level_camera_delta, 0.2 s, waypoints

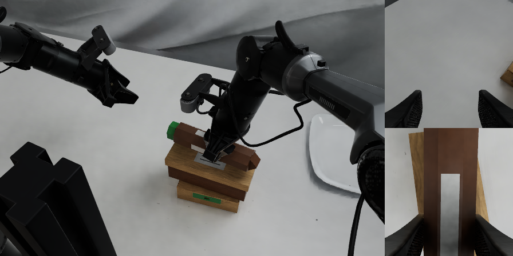R 49 465 407, -22 97 11, 48 1 88, 42. L -140 448 552, 67 68 30, 42 -1 -91, 51. Camera 616, 0 72 70, 100 0 0

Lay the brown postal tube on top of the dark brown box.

R499499499500500500489 L499500502500498500501
